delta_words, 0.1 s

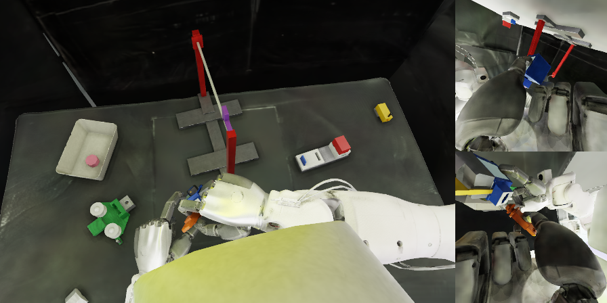R -69 590 126, -60 80 0, 59 44 -68, 12, tips -45 -86 194, -43 -105 195, -27 -77 97, -7 -79 92, 11 -86 82. L -89 690 171, 51 40 76, -63 -43 65, 42, tips -51 68 197, -52 122 197, -27 78 98, -5 80 93, 13 86 84. Camera 800, 0 91 42, 100 0 0

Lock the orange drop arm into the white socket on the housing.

R left 2 down 3 near 1 cw 1 close 12t500500500r500500500 L right 0 close 42i500500500r500500500
